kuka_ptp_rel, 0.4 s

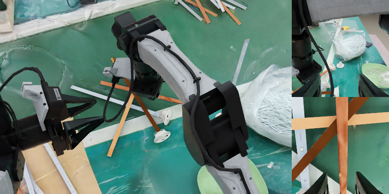R joints 11 147 138 -79 8 -43, 499 -158 49, 7 -13 -99, 80 -58 13, 32. L joints -9 100 62 22 75 13, 375 2 241, 8 -99 -8, -99 -9 6, 43. Camera 2 4 848, 51 -15 -84, -32 -95 -3

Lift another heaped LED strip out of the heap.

R: PTP_REL {A1 -0.31, A2 -0.01, A3 -4.63, A4 5.10, A5 1.42, A6 -0.33}
R: GRIP(30.8)
L: PTP_REL {A1 0.12, A2 0.15, A3 0.01, A4 0.20, A5 0.44, A6 0.13}
L: GRIP(44.2)
